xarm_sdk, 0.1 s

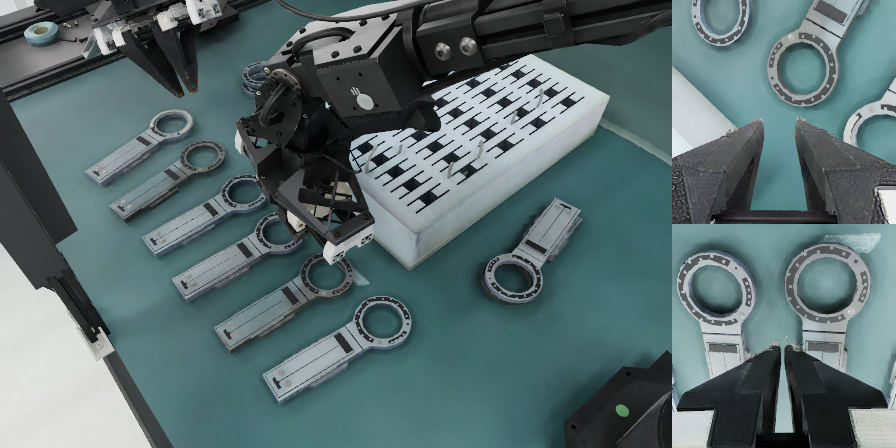R -117 -84 78, 1 15 -99, -3 -99 -15, 0. L -102 173 92, -4 -52 -86, -57 72 -41, 16. Camera -301 -386 510, 39 51 -77, 79 -62 -1
right.set_servo_cartesian([-116.7, -83.6, 78.1, -171.4, -0.4, -1.8])
right.set_gripper_position(0)
left.set_servo_cartesian([-101.5, 173.2, 92.4, -154.5, -18.7, -150.4])
left.set_gripper_position(203)

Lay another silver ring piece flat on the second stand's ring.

right.set_servo_cartesian([-127.2, -142.9, 81.8, -175.3, -0.3, 0.2])
left.set_servo_cartesian([-26.7, 164.7, 108.3, -146.5, -33.0, -142.3])
left.set_gripper_position(201)
